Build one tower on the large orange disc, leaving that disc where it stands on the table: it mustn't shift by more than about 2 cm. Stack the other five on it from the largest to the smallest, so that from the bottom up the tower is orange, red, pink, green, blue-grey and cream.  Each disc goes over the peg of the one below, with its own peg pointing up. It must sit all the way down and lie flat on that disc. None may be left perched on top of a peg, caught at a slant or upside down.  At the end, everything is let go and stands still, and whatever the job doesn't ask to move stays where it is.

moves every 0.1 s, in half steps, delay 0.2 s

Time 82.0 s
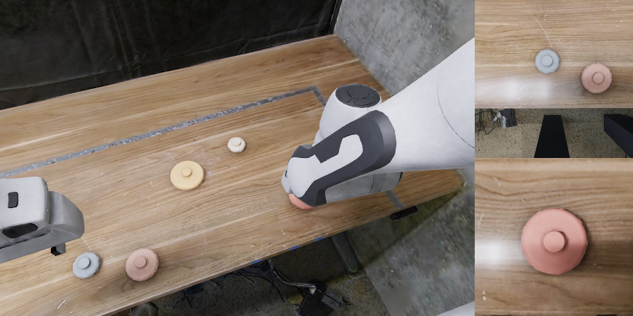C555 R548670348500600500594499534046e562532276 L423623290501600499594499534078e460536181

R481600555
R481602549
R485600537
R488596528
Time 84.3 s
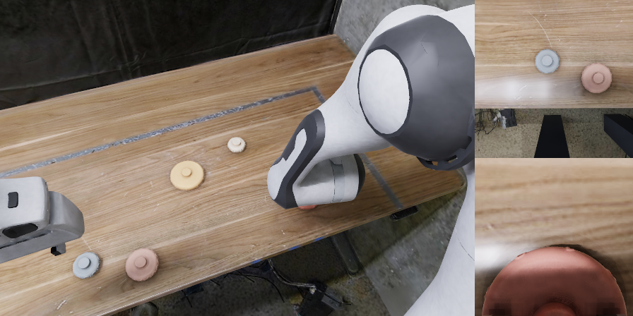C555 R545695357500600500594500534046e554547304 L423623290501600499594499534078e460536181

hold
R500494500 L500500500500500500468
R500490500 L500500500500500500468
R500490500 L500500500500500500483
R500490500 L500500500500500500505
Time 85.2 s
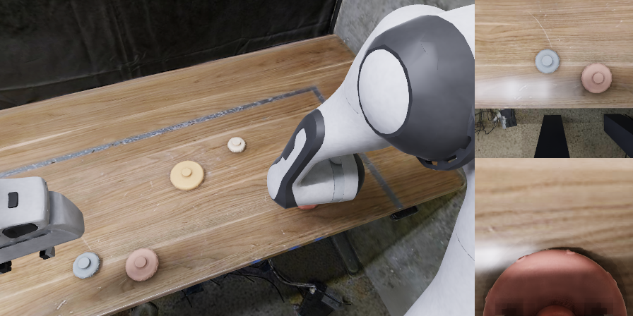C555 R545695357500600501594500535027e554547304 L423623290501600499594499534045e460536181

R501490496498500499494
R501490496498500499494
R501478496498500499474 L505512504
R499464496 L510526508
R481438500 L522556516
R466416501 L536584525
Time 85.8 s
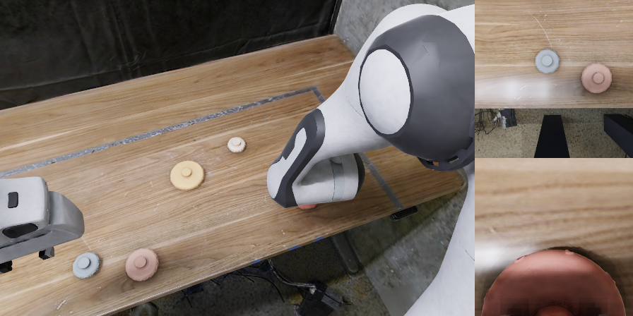C555 R545693358500600500594500535027e554545302 L423623290501600499594499534045e460536183

R419418508 L552620534
R380428512 L564644543
R348452518 L569660547
R336476522 L571668547498496499500
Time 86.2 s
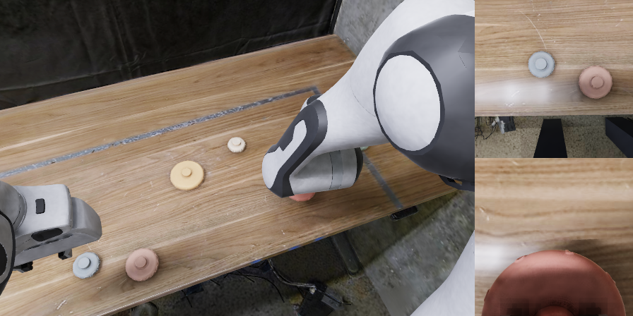C555 R536683360499600500593501536027e552541296 L428636294500600501595500533045e457533191

R335494526 L570670549
R335504532499504496490 L572670550497496497500
R335512537498504495490 L564656547497496497500
R334516541498504495490 L556642547497496497500
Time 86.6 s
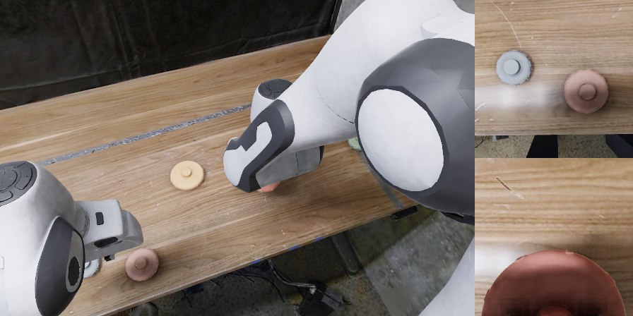C555 R511677362498600501593502537027e545542293 L437659300499600501594501533045e452530214

R331520542498504493490 L543610542
R331520544500504494490 L534586537
R344528542500504494490 L523554527
R357536540500504494490 L513530519
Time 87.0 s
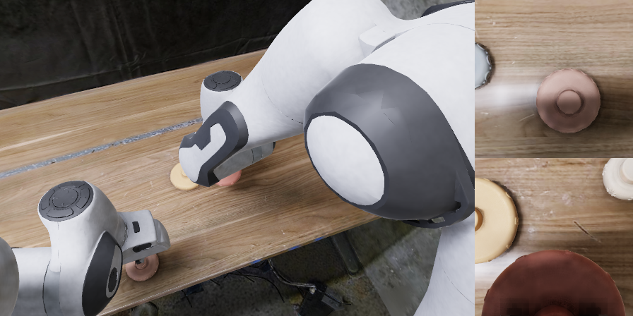C555 R486677366498600500593502537027e536547296 L444676304500600500594500534045e447533235

R395550534500504494490 L506514513
R426558530500504494490 L503506510
R461556523500504494490 L502504505
R480550516499504496490 L502504505
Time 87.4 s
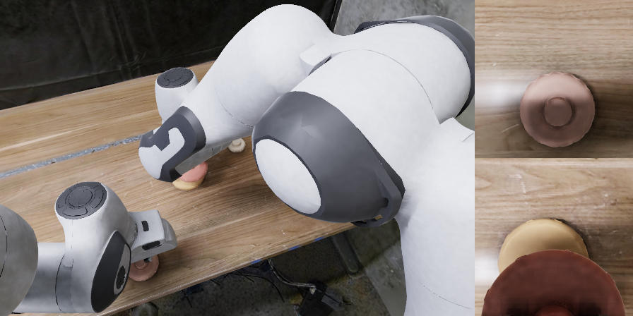C555 R468680369498600500593502537027e528554300 L446679306501600500594500534045e445535242

R490534511499504496490 L503504503
R493520508501504496490 L503504503
R495512509501504496490 L501504503
R496508507501504496490 L503504503
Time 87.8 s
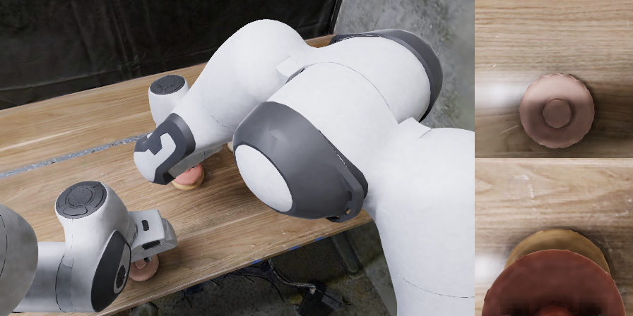C555 R466685370499600499593501537027e524559302 L446679306501600500594500534045e445535242

R496508505501504496490 L503504503
R497510503501504496490 L503504503
R499510504501504496490 L503504503
R499510504501504496490 L503504503
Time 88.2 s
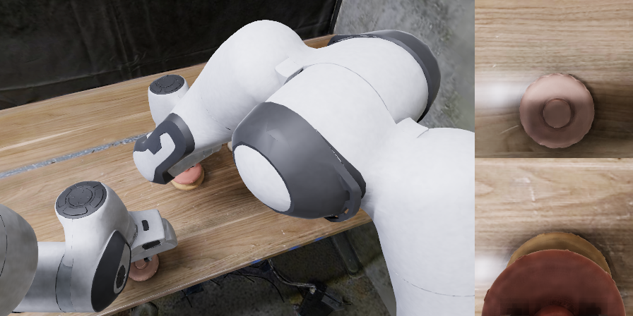C555 R466685371499600499593501537027e524559303 L446679306501600500594500534045e445535242

R499510504501504496490 L501504503
R499510504501504496490 L499504502
R499510504501504496490 L499504502
R497510503
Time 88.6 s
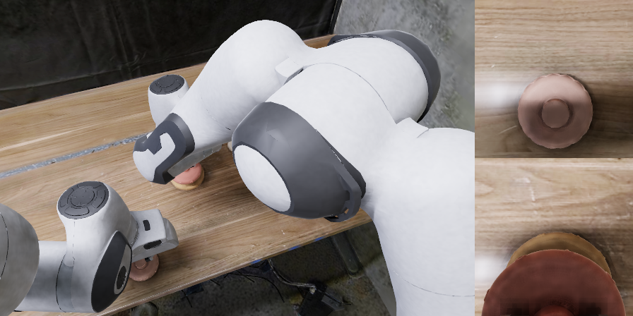C555 R466685371499600499593501537027e524559303 L446679306500600500594500534045e445535242

R497508503
R497504501
hold
hold
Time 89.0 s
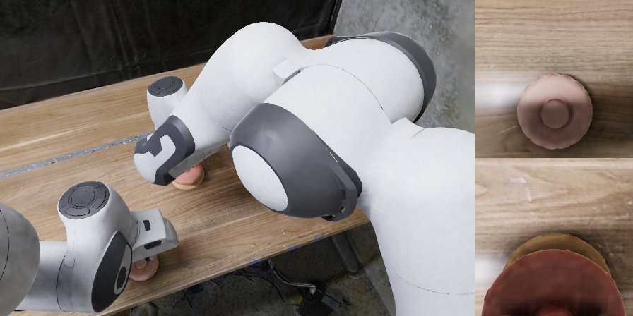C555 R466686371500600500593500536027e524560303 L446679306500600500594500534045e445535243

hold
hold
hold
hold
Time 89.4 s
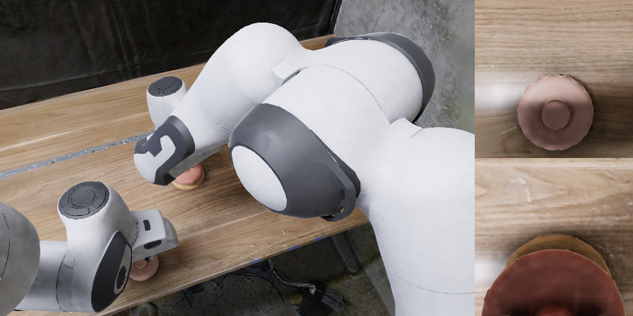C555 R466686371500600500594500535027e524560303 L446680306500600500594500534045e445535243

hold
R498500506
R497500514
R498500512
R501502511
R504504508
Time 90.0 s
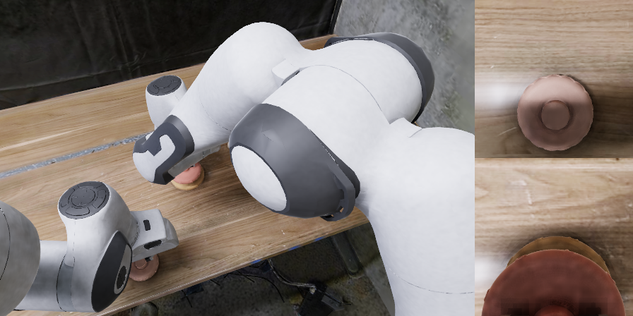C555 R465686372501600500594499535027e524560303 L446680306500600500594500534045e445535243

R504504506
R504502506
R504500506
R502500505
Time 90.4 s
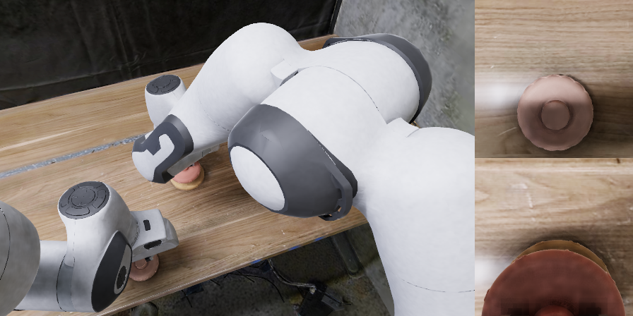C555 R465686372501600500594499535027e523561304 L446680306500600500594500534045e445535243

hold
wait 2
R502502501 L497510508
R501502503 L495522513
R501508503 L495544521
